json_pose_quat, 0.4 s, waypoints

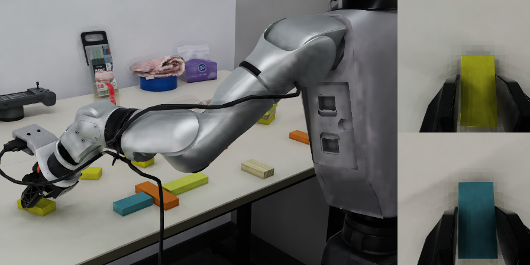R 324 -376 27, 60 -35 -72, -51 -86 -1, 29. L 327 391 18, 65 25 -71, 35 -94 0, 28. Camera -393 630 386, 73 -60 -34, -63 -77 0
{"right": {"position": [0.324, -0.376, 0.027], "rotation": [0.094, 0.895, -0.246, 0.361], "gripper": 0.029}, "left": {"position": [0.327, 0.391, 0.018], "rotation": [0.067, -0.911, -0.166, -0.372], "gripper": 0.028}}

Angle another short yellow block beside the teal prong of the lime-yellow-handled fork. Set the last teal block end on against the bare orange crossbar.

{"right": {"position": [0.323, -0.372, 0.056], "rotation": [0.094, 0.896, -0.242, 0.360], "gripper": 0.000}, "left": {"position": [0.323, 0.386, 0.046], "rotation": [0.058, -0.915, -0.152, -0.369], "gripper": 0.000}}
